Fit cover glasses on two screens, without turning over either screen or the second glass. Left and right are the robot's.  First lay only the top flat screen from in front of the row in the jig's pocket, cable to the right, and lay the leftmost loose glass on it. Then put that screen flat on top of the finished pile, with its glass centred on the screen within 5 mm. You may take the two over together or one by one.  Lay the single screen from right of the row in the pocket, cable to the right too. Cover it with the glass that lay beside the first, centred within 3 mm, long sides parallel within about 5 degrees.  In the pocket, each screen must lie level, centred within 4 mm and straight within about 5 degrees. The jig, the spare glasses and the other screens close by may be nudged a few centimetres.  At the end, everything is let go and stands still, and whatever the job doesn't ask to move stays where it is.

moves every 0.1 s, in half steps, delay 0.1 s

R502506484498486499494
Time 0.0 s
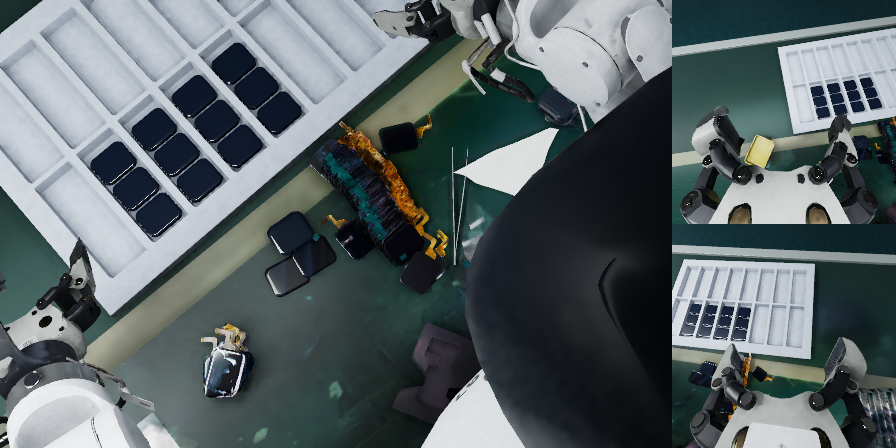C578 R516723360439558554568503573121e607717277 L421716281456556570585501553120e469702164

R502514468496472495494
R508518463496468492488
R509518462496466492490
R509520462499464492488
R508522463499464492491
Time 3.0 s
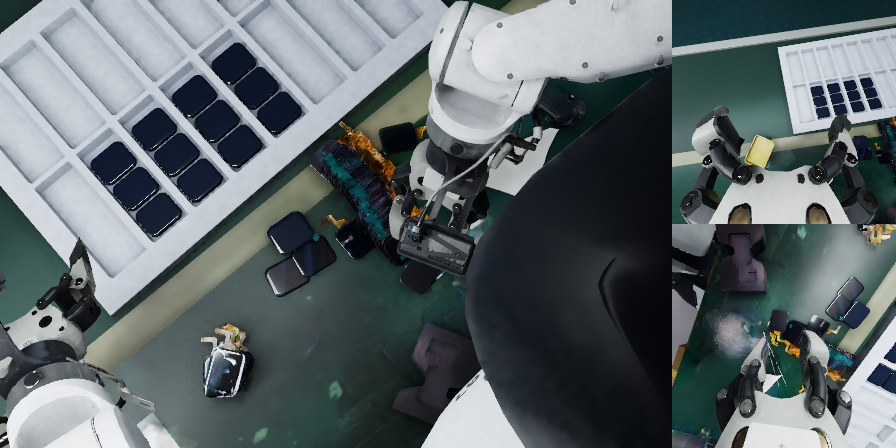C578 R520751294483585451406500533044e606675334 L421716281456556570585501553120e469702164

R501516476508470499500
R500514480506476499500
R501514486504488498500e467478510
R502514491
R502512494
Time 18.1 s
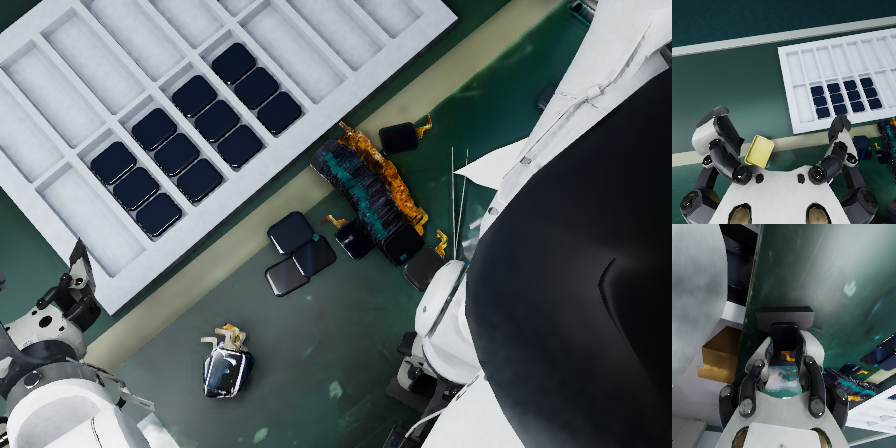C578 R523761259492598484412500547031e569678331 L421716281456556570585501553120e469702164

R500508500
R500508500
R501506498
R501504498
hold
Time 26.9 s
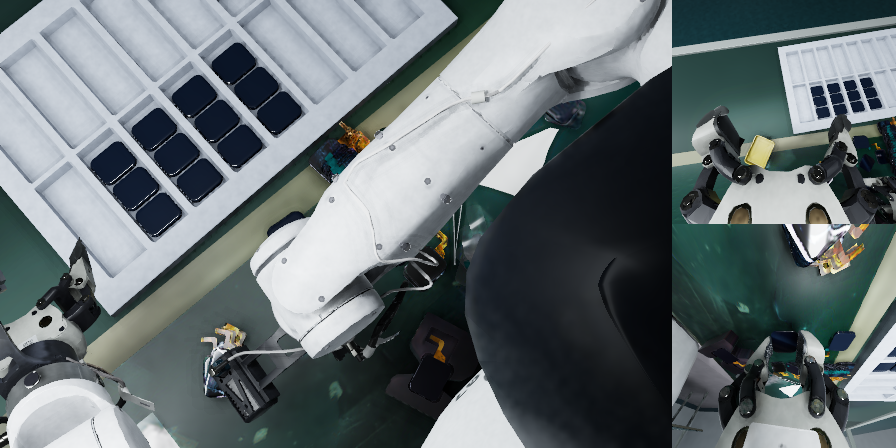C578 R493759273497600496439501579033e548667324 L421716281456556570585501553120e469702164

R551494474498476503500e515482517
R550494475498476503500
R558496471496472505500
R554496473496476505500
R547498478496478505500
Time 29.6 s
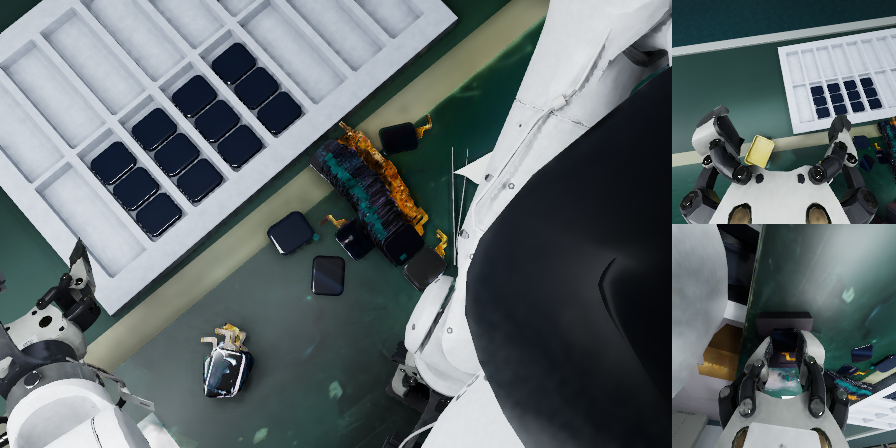C578 R522762257494599487411500546033e556667330 L421716281456556570585501553120e469702164

R499506502
R499504502502500501514
R499504502502500501509
R502502501500500500505
hold
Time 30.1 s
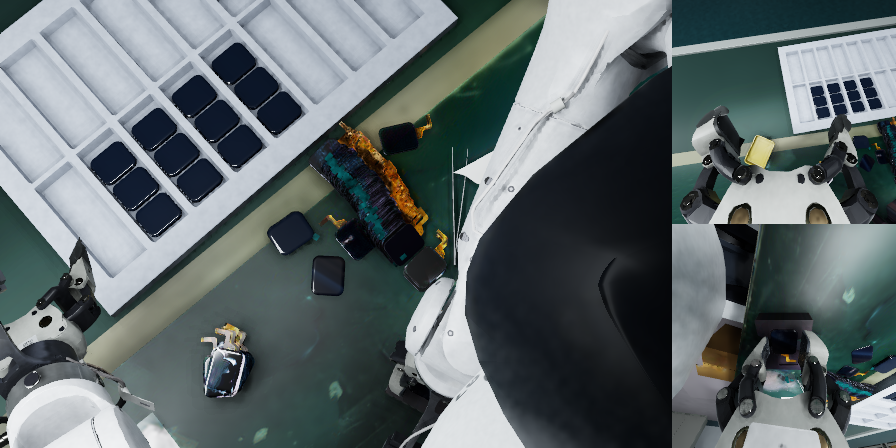C578 R521762257493599487411500546042e556668330 L421716281456556570585501553120e469702164

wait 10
R499496502
R500492503496500502500
R502492507
R504498511498500503500
R503500510
R504504505
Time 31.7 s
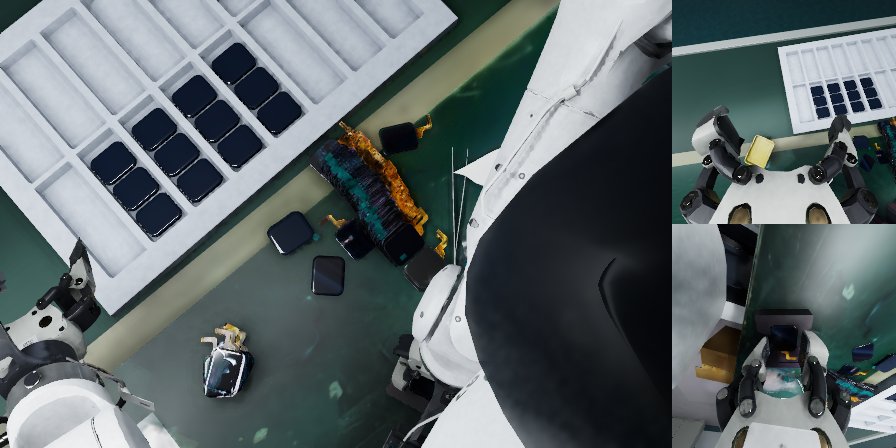C578 R522762258492599485411500546042e559667331 L421716281456556570585501553120e469702164

R500508503
R500506500498500499494
R500502500498500499494
R499500502500502500488
R497500500500502500488
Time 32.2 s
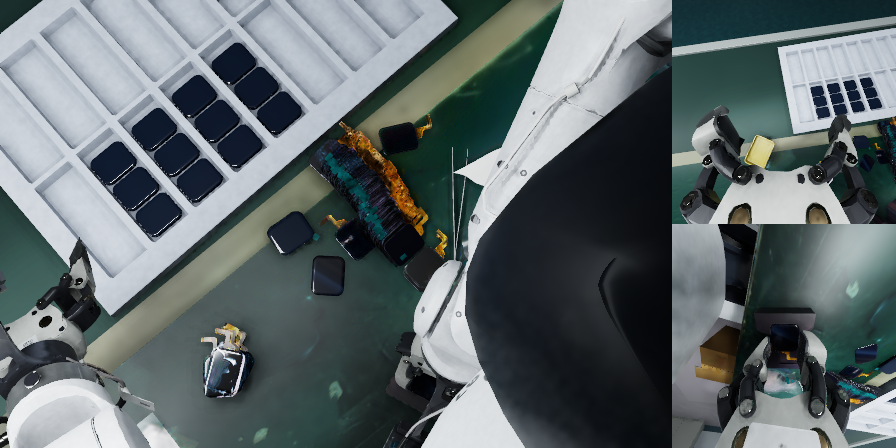C578 R523763259492598484411500546036e559667332 L421716281456556570585501553120e469702164

R498500499500500500488
R500500500500500500494
R499500502500500500494
R500500500500500500494
R500500500500500500504
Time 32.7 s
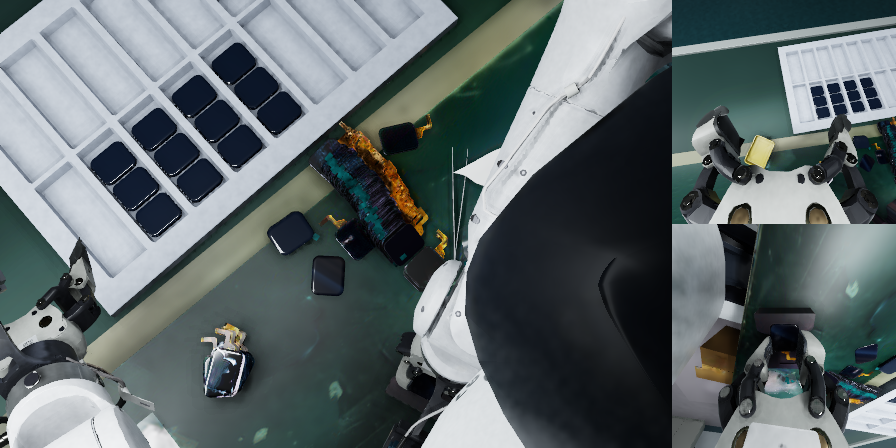C578 R523763259492598484411500546034e559667332 L421716281456556570585501553120e469702164

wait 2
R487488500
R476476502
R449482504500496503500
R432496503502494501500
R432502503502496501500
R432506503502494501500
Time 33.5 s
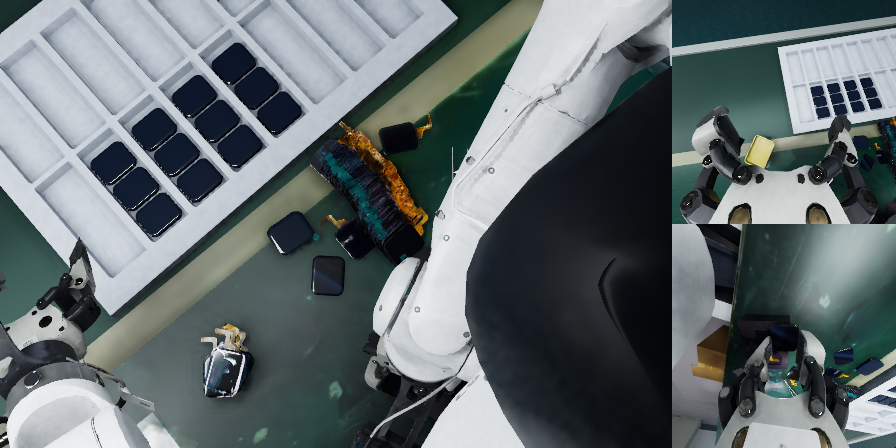C578 R513760259493598484410500544033e555666330 L421716281456556570585501553120e469702164

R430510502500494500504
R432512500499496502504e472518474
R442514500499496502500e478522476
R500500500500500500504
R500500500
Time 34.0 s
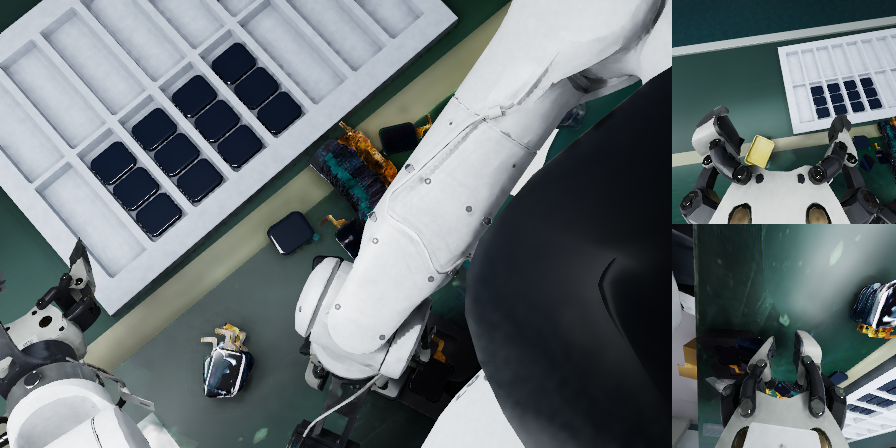C578 R498762260493598484408500540024e548668324 L421716281456556570585501553120e469702164

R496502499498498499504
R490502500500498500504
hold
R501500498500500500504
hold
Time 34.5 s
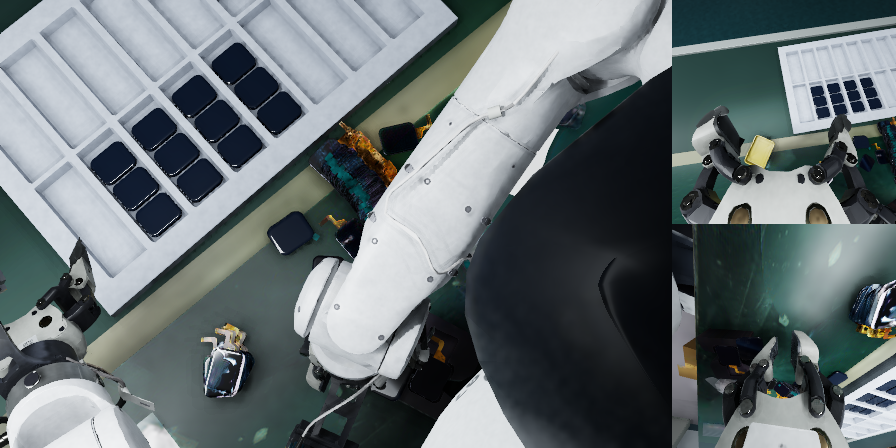C578 R498763260493598484408500540017e548668324 L421716281456556570585501553120e469702164

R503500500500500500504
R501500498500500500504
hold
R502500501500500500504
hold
